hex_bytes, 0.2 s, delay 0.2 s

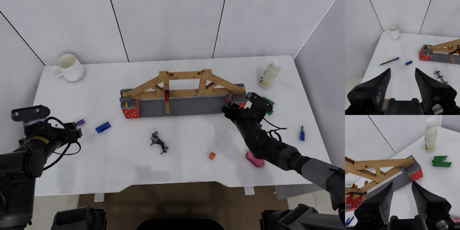R 206 672 358, -5 58 81, 87 43 -26, 43. L -322 565 240, -13 73 67, 98 1 17, 59. Camera 834, -2 90 44, 100 2 0

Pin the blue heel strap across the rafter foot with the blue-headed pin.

88795A8217D17A97638FC800800800800800800666
